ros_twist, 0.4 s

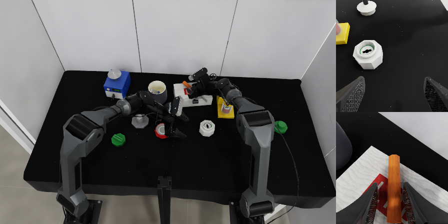R 531 -109 68, 56 53 -64, 69 -73 -1, 30. L 299 -71 99, -9 -76 -64, -99 13 -1, 76. Camera -243 -19 961, 58 1 -81, 2 -100 0

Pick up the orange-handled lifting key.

right_twist: {linear: {x: 0.000, y: 0.000, z: -0.001}, angular: {x: 0.00, y: 0.00, z: 0.00}}
right_gripper: {position: 0.008}
left_twist: {linear: {x: 0.000, y: 0.000, z: 0.000}, angular: {x: 0.00, y: 0.00, z: 0.00}}
left_gripper: {position: 0.076}
